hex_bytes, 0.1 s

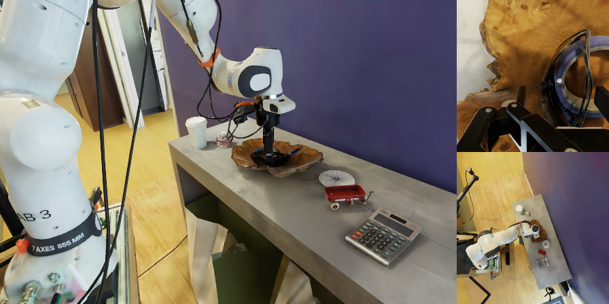R 98 450 832, 0 100 -3, 14 3 99, 76. Camera 501, -4 45 89, 100 9 0

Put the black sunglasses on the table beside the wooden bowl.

8017FF808800800800233
